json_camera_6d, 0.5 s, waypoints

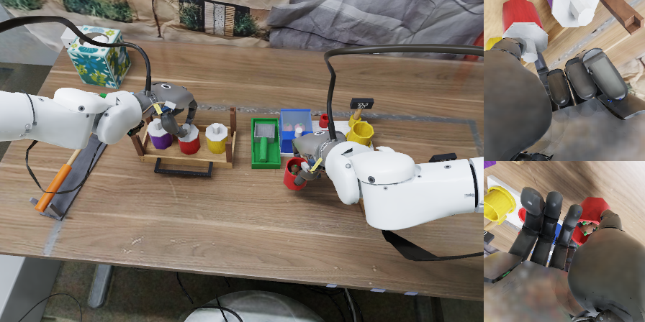R 129 22 802, -44 45 78, 15 -82 56, 49, tips -69 134 238, -69 198 237, -92 134 186, -105 129 162, -108 128 139. L -136 -80 888, -5 50 86, 16 -85 50, 14, tips -68 149 217, -68 175 217, -36 153 135, -15 153 131, 1 157 123. Camera 786, 0 -54 -84
{"right": {"position": [0.129, 0.022, 0.802], "rotation": [-0.885, -0.360, -0.297, 0.146, -0.818, 0.556], "gripper": 0.049, "thumb": [-0.069, 0.134, 0.238], "index": [-0.069, 0.198, 0.237], "middle": [-0.092, 0.134, 0.186], "ring": [-0.105, 0.129, 0.162], "little": [-0.108, 0.128, 0.139]}, "left": {"position": [-0.136, -0.080, 0.888], "rotation": [-0.985, -0.166, 0.037, 0.162, -0.850, 0.502], "gripper": 0.014, "thumb": [-0.068, 0.149, 0.217], "index": [-0.068, 0.175, 0.217], "middle": [-0.036, 0.153, 0.135], "ring": [-0.015, 0.153, 0.131], "little": [0.001, 0.157, 0.123]}}

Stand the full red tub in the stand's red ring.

{"right": {"position": [0.214, -0.113, 0.805], "rotation": [-0.895, -0.305, -0.325, 0.086, -0.834, 0.545], "gripper": 0.002, "thumb": [-0.069, 0.134, 0.238], "index": [-0.069, 0.198, 0.237], "middle": [-0.092, 0.134, 0.186], "ring": [-0.105, 0.129, 0.162], "little": [-0.107, 0.128, 0.139]}, "left": {"position": [-0.137, -0.078, 0.890], "rotation": [-0.986, -0.165, 0.037, 0.161, -0.849, 0.503], "gripper": 0.000, "thumb": [-0.068, 0.149, 0.217], "index": [-0.067, 0.175, 0.217], "middle": [-0.036, 0.153, 0.135], "ring": [-0.015, 0.153, 0.131], "little": [0.001, 0.157, 0.123]}}
